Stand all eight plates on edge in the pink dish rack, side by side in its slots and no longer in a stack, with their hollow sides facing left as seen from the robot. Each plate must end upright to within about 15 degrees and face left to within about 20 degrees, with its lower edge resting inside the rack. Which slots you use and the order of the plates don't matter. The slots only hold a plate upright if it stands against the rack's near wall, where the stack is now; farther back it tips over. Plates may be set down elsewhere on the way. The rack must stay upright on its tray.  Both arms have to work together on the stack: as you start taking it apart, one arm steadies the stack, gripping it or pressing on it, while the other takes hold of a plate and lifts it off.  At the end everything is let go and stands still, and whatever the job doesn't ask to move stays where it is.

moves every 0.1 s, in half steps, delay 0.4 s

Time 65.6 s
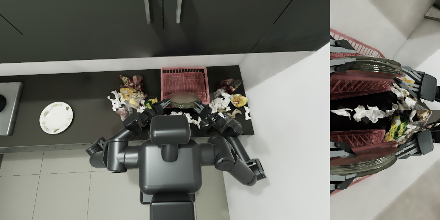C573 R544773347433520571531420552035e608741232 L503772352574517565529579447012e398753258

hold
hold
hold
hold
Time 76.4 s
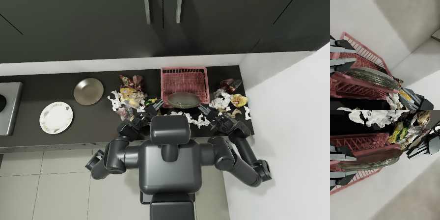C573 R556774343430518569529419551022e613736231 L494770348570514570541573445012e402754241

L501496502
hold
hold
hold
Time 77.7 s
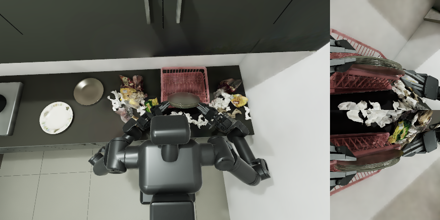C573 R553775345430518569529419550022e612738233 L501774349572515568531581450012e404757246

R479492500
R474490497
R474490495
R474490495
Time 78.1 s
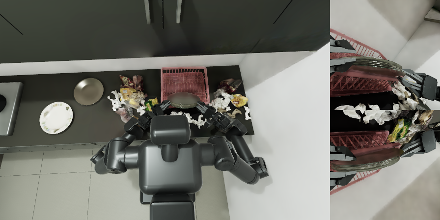C573 R551775347431518570529419550022e611739234 L502774350572514568531581450012e406758247

R474492495
R474492495
R474490495
R485494496 L500500500500502500488
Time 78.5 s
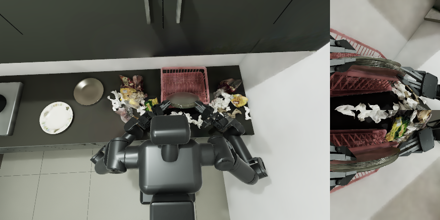C573 R546773347430518570529418550022e610740234 L502774350572515568531581450012e406758247

R493498496 L500500500500502500488
L498498499500500500495
hold
hold
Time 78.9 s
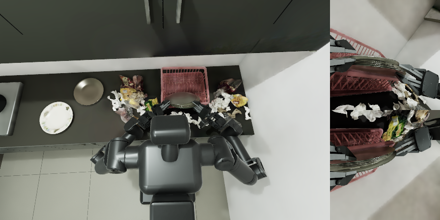C573 R542771346430518569529418550022e609741233 L502774350572515568531581449006e406758247

hold
hold
hold
hold
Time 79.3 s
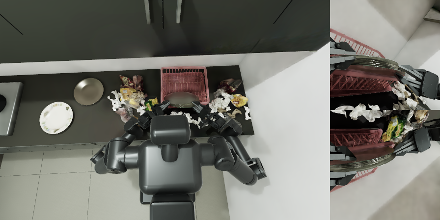C573 R542772346430518569529419550022e609741233 L502773350572514568531581450004e406758248

hold
L500478506
L500452515
L486414529491498489497
L474386541484496477500
R511500497 L457368550476492466500
R522500494 L445366555471488461500
R535508493502500501500 L428388551472484459499
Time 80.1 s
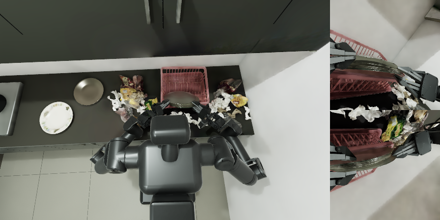C573 R542771346430518569529419550022e609741232 L501767352572518567532577445002e406758249

R539514492 L418414542472482457499
R543518493 L402452531472478459499
R543516493502500499500 L396474523472474459499
R541516493 L389496517472472459499
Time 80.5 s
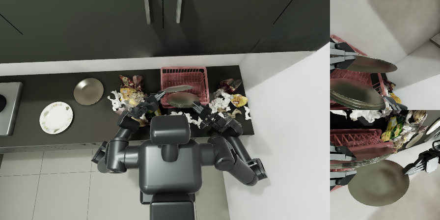C573 R545771344429516569530418549022e610740232 L491746361572515568552552433002e409760250

R541516495 L387502512472472459499
R526510497 L383510509472470459499
R512504501 L384508507474470460499
R504500501 L385514504476468458499e521502477
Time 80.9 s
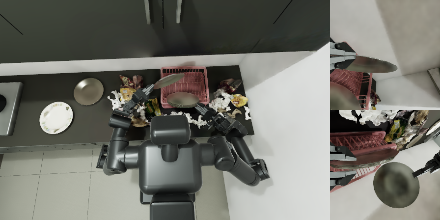C573 R552774343429515569530418548022e612738232 L471741366564511576573519435002e416762246

R504500501 L382514501478468459499e510498478
R504500501 L378530491478468461499
R504500501 L379528487480464459499
L381532482483464458499e531502479
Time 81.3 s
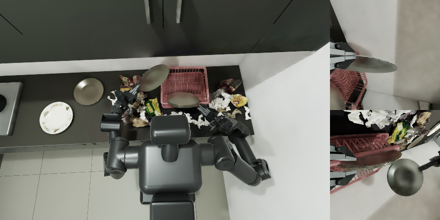C573 R555775342429515569529418549022e613737232 L449744367552510585585483450002e425764240

L382532478484464458499e517498478
L378542468484462460499
L381544465486460459499
L381546465486460459499e518500488
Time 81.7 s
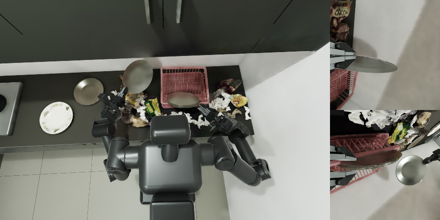C573 R555775342429516569529418549022e613736232 L426750364535511593584452474002e430765237

L380546467487462457499e499496489
L378554468486464459499
L374556474486464459499
L373554486487466457499e462500519
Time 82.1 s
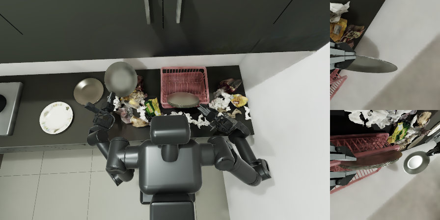C573 R555775342429516569529418549022e613736232 L403759358513515598569427502002e434765235

L372556492487468455499e441494517
L371566500486474459499
L373568509486476459499
L381564517490478462499
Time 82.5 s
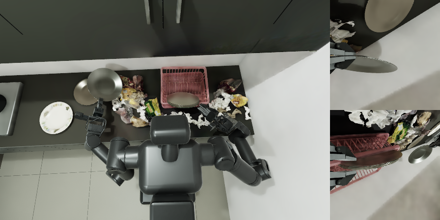C573 R555775342429516569529418549022e613736232 L378772352494525597540412525002e431765237

L393566518493482465499e422476549
L438564514496490478499e443480526
L477560508498496493499
L502536507
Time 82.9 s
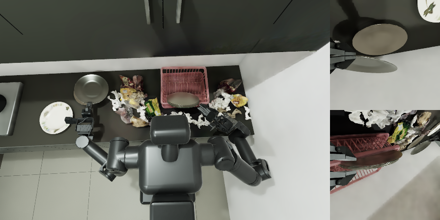C573 R555775342429516569529418549022e613736232 L354787352487538591508409540002e419763243

L501508504
L498490506
L499492504
L501492504
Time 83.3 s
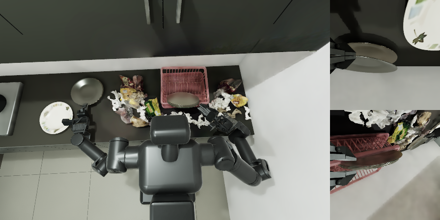C573 R555775342429516569529418549022e613736232 L346800353487543590498410543002e411760248

L501492504
L499494504
L499496502
hold
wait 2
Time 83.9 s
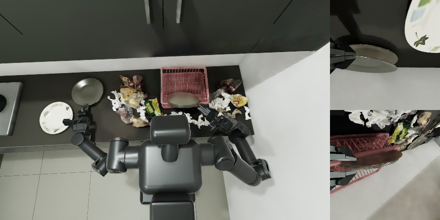C573 R555775342429516569529418549022e613736232 L346799353487542590498409542002e410760248

hold
L496516501501500496499
L493530504502500494499
L493538502500502494499
L497534503502502494499
L498526501
L500520500
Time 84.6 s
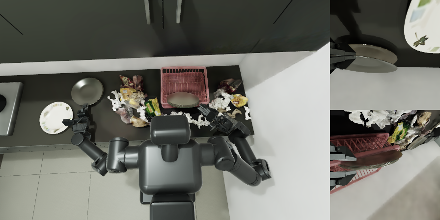C573 R555775342429516569529418549022e613736232 L345801354487541590495409540002e409760249

L500510500
L500504500
hold
hold
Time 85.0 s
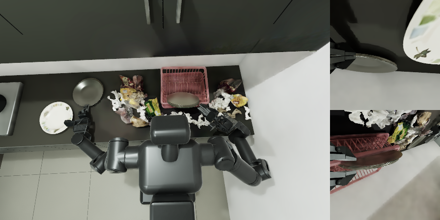C573 R555775342429516569529418549022e613736232 L344806354488540591493408540002e407759251

L500504500498500501514
L501506498498500501511
L505496474498500499508
L509486453
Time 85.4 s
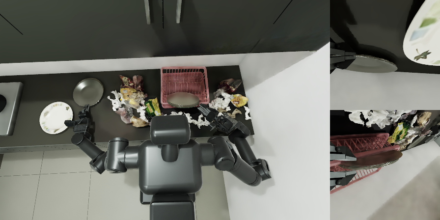C573 R555775342429516569529418549022e613736232 L344807354489540591493408540002e407759251

L535460449503504511500
L563440461506510524500
L591424477507514533500
L599414486509516536500
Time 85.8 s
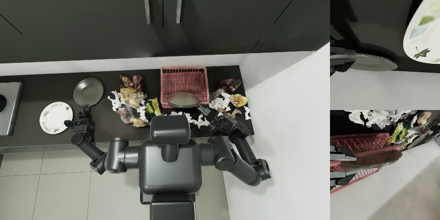C573 R555775342429516569529418549022e613736232 L345804351488540591493408539011e410760247

L609412497510520538500e544492423
L613418502512522541500e526480422
L622434509509528542500
L620440514511532542500
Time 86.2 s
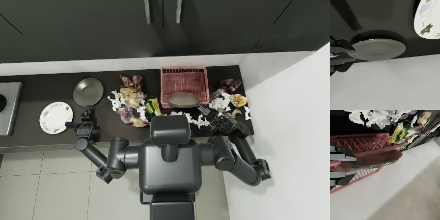C573 R555775342429516569529418549022e613736232 L360788347489531594517407533011e419761235

L616446524514532541500e482476460
L613452527512532541500e463472467
L615466527509536542500
L610468530510538540500
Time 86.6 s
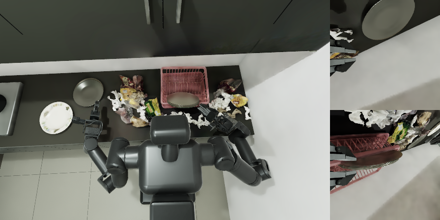C573 R555775342429516569529418549022e613736232 L382771350499519598549415517011e423759224

L607472532512536539500
L606472531514534541500e452488518
L609478526516534540500e455488519
L611484518517534542500
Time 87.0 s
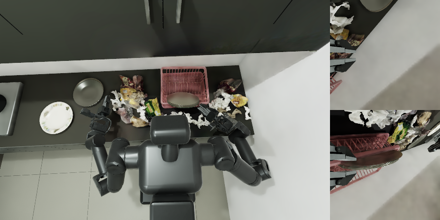C573 R555775342429516569529418549022e613736232 L404762356518513598574433496011e418756221

L609492509517530542500
L609494503520528541500
L609502495522526539500
L608508490524526540500
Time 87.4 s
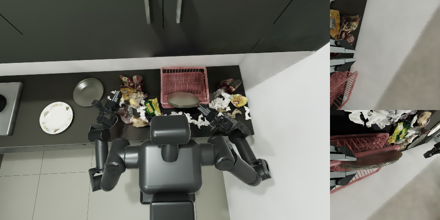C573 R555775342429516569529418549022e613736232 L424757361536510593587460470011e410754225

L609516482526524540500
L606522477526522540500
L603530472526520540500
L602528470529518539500
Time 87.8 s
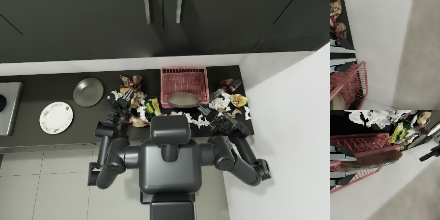C573 R555775342429516569529418549022e613736232 L445756361550509586587494451011e406753228

L602530468529518539500
L602532470529520539500
L595534470529520539500
L591536471529520539500
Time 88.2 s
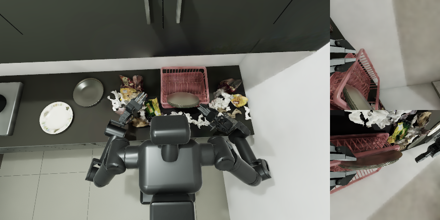C573 R555775342429516569529418549022e613736232 L466760357559507581575531442011e404753231

L581538470527518538500
L572540472527518537500
L554534477521514529500
L540528482515510521500
